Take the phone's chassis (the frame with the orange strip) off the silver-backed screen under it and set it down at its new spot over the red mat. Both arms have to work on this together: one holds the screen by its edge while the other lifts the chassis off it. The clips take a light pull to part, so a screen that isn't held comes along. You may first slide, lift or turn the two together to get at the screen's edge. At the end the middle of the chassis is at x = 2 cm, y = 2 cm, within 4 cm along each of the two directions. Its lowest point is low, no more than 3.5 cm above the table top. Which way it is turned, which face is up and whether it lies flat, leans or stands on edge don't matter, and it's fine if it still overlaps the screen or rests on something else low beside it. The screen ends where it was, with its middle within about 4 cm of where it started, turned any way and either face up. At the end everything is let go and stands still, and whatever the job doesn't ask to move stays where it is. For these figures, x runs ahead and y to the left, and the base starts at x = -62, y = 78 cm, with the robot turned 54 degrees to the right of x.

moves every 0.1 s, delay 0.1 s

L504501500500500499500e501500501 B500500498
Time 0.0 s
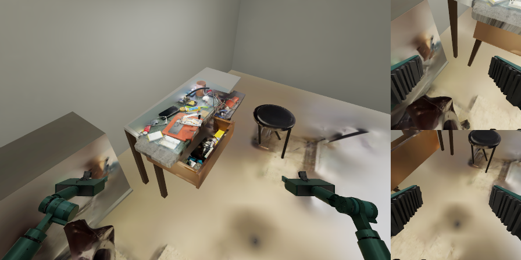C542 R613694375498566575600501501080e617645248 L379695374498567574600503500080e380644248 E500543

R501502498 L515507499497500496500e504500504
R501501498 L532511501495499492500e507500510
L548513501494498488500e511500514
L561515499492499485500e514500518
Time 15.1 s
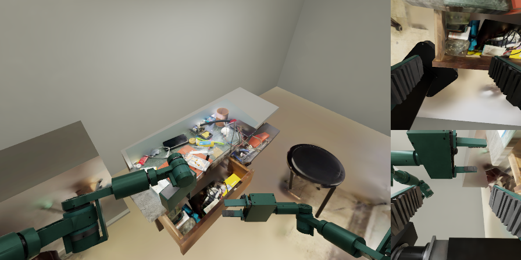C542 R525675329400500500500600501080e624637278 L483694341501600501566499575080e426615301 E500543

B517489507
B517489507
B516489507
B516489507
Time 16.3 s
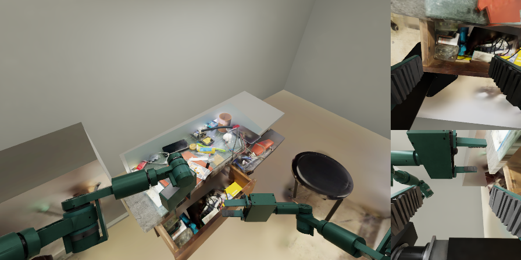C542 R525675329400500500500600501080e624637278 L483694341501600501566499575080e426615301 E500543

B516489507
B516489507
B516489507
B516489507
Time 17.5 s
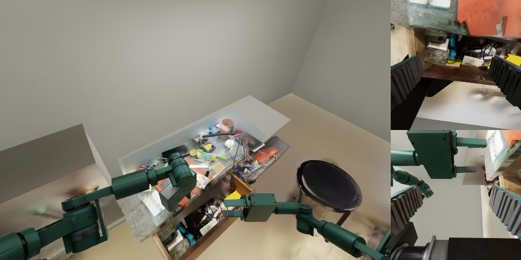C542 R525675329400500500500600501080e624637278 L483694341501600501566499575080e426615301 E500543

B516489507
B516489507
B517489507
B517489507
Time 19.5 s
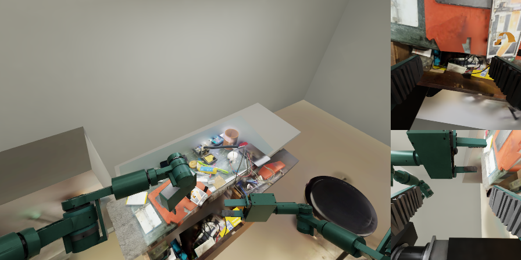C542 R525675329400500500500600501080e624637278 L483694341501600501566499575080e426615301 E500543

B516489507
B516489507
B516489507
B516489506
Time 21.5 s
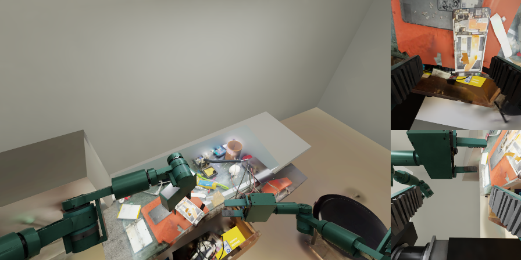C542 R525675329400500500500600501080e624637278 L483694341501600501566499575080e426615301 E500543

B516489507
B516489507
B516489507
B516489507
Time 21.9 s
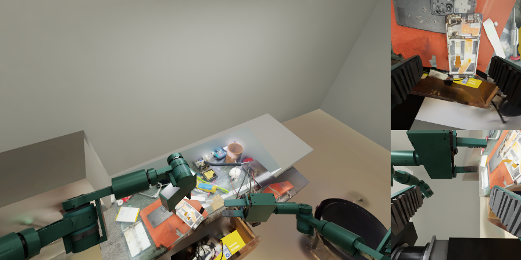C542 R525675329400500500500600501080e624637278 L483694341501600501566499575080e426615301 E500543

B516489507
B512492505
B508494503
hold
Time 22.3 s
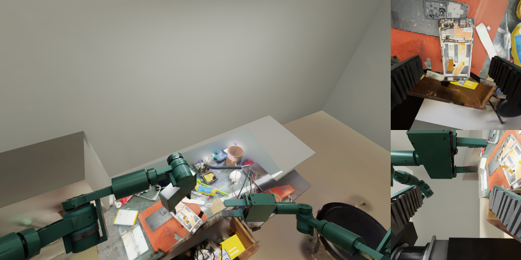C542 R525675329400500500500600501080e624637277 L483694341501600501566499575080e426615301 E500543

hold
hold
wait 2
L500506500
L500512499501499501500
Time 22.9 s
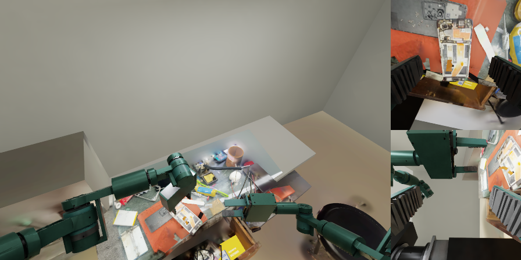C542 R525675329400500500500600501080e624637278 L482695341501600501566499575080e426615301 E500543

L499513499
L499513498502499500500
L499512499
L500511499e498499502
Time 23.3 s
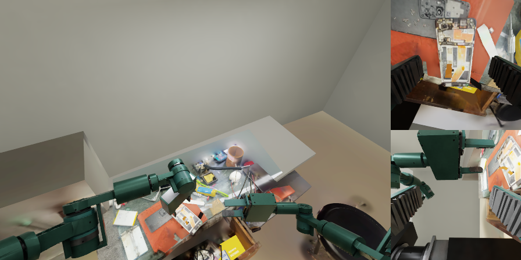C542 R525675329400500500500600501080e624637278 L482701340500600503565498576080e426616299 E500543

L500509500501500500500e498498504
L500507500
L499508500501499500500
L500507500
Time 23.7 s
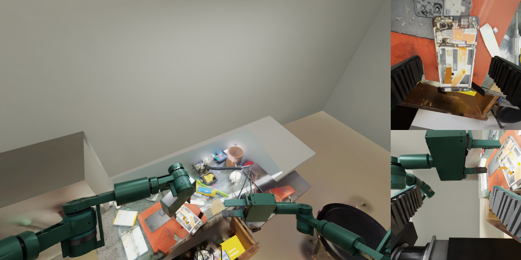C542 R525675329400500500500600501080e624637278 L482704340500600504565497576080e426616299 E500543

L500506499
L500506499501500501500
L500506500
L500504500e498497505
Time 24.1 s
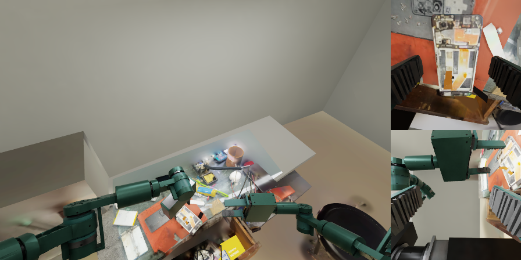C542 R525675329400500500500600501080e624637278 L482707340499600505564497576080e427616299 E500543

L500504500e496497506
L499503501
L499503500
L500504500501499500500
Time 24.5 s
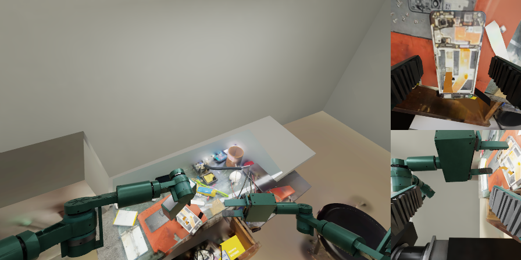C542 R525675329400500500500600501080e624637278 L482709340499600505565496576080e427616299 E500543

L500504500
L500504500
L500503500
L500503500e498498504
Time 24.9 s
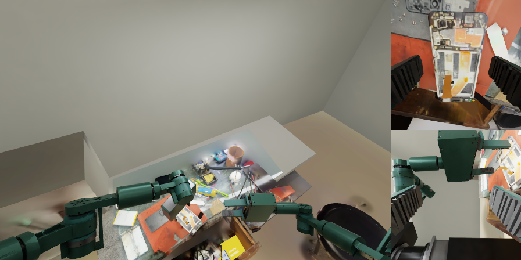C542 R525675329400500500500600501080e624637278 L482710340499600506564496577080e427616299 E500543

L500504500e498498504
L500503501
L500503500
hold
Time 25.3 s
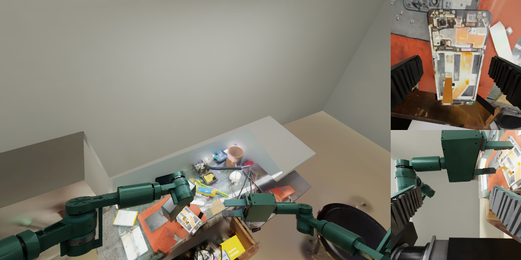C542 R525675329400500500500600501080e624637278 L482712340499600506564496577080e428615299 E500543

hold
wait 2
L501501500
L502502500
L502502500
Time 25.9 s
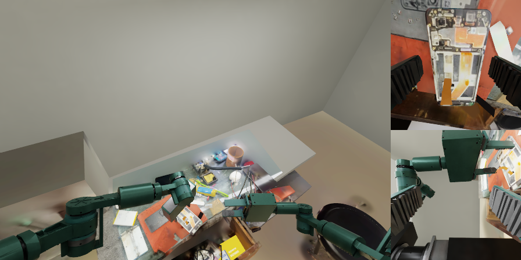C542 R525675329400500500500600501080e624637278 L482713340499600506564496577080e429615299 E500543

L501502500
L500503500
L500504500
L500504500
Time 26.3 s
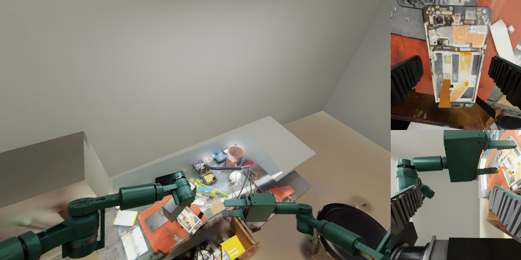C542 R525675329400500500500600501080e624637278 L482714340499600506564496577080e430615298 E500543

L500504500e503496502
L500503500e503495503
L500502501
L500502501
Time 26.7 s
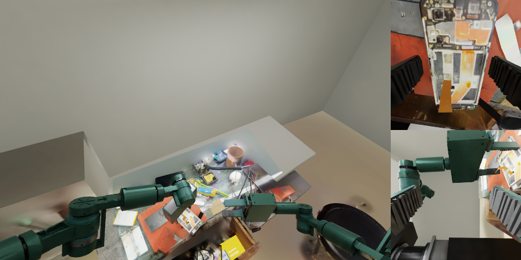C542 R525675329400500500500600501080e624637278 L482715340499600506564496577080e431614298 E500543

L499503501
L500502500
L501501500
L501501500
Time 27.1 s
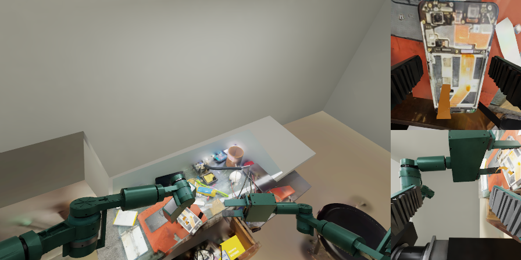C542 R525675329400500500500600501080e624637278 L482716340499600506564496577080e432614298 E500543

L500501500500501500493
L500500500500501500493e500496504
L500500500500500500487e500496504
L499500501500500500487
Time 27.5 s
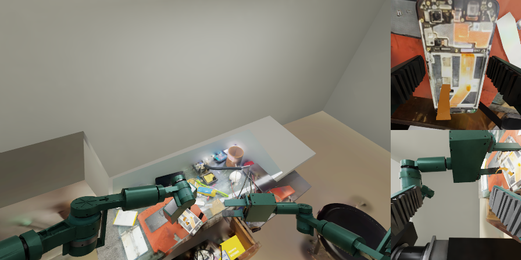C542 R525675329400500500500600501080e624637278 L483716340499600506565496576074e432613298 E500543

L499500500500500500487
L500500500500500500493
L500500500500500500493
L500500500500500500493
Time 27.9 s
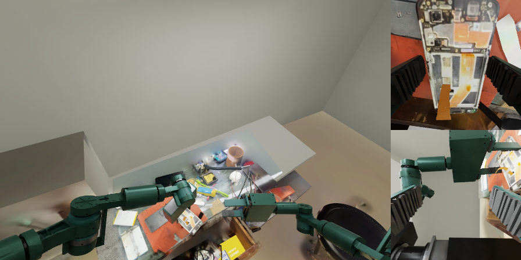C542 R525675329400500500500600501080e624637278 L483716340499600506565496576074e432613298 E500543

hold
hold
hold
R500500500500500500495 L500494500
R500500500500500500495 L500488500
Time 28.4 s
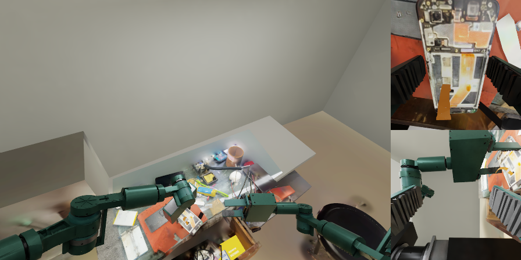C542 R525675329400500500500600501078e624637278 L483716339499600506565496576074e429613300 E500543

L500486502502502497490
L500487502503504493490
L499487502505505490490
L499487501506506487490
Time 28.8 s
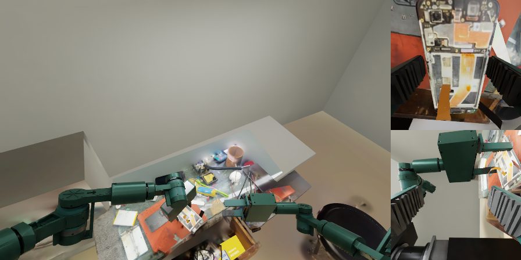C542 R525675329400500500500600501077e624637278 L484709340509599510568486572074e416615304 E500543

L499487501506507486490
L499487502506507486490
L501487502506506486490
L501487501506506486490
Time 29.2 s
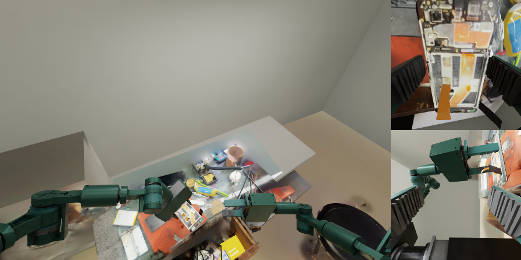C542 R525675329400500500500600501077e624637278 L485704340531593517569465563074e397620305 E500543

L501487500506507486490
L501487501506507486490
L502487501506507486490
L502487500506507486490
